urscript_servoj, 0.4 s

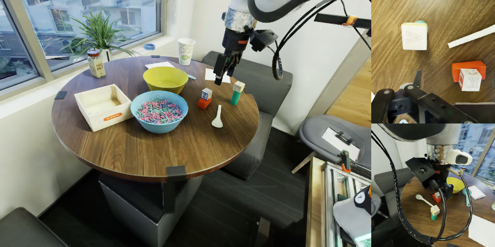R joints -7 2 0 -114 0 118 -3, 568 -63 103, 3 0 -100, 9 100 0, 88. Camera 407 514 394, 34 -67 -66, -85 -52 10
servoj([-0.1136, 0.0312, -0.0011, -1.9884, 0.0074, 2.0668, -0.0460])
rq_move(0)

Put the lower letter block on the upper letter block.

servoj([-0.0823, 0.1766, 0.0185, -1.8677, -0.0069, 2.0621, 0.0471])
